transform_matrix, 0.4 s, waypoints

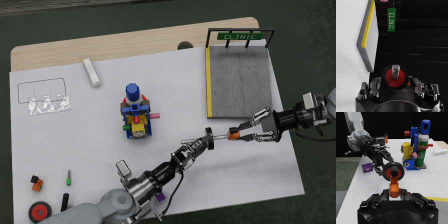R 445 -199 109, 0 86 -50, 100 -1 0, 21. L 441 -125 107, 49 -87 1, 2 2 100, 60. Camera 107 29 1270, 35 -5 -94, -14 -99 0
right matrix: 0.006 1.000 0.003 0.445 0.504 -0.006 0.864 -0.199 0.864 -0.004 -0.504 0.109; gripper: 0.021
left matrix: 0.873 0.020 0.488 0.441 0.488 0.023 -0.873 -0.125 -0.029 1.000 0.010 0.107; gripper: 0.060

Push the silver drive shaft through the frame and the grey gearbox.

right matrix: 0.008 1.000 0.004 0.445 0.505 -0.007 0.863 -0.199 0.863 -0.005 -0.505 0.109; gripper: 0.000
left matrix: 0.873 0.017 0.487 0.441 0.487 0.018 -0.873 -0.136 -0.024 1.000 0.008 0.107; gripper: 0.018
